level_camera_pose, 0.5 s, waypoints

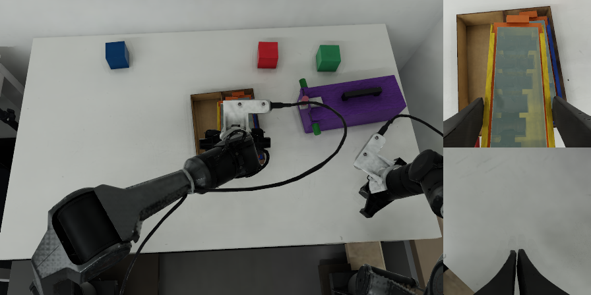R 316 800 209, -14 98 12, 64 0 77, 0. L 23 757 321, -2 86 51, 100 2 1, 69. Camera 853, 0 93 37, 100 0 0
R579700302486598512564500577000 L506689330498586551600502501069

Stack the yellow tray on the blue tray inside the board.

L504689338493576564599497514028
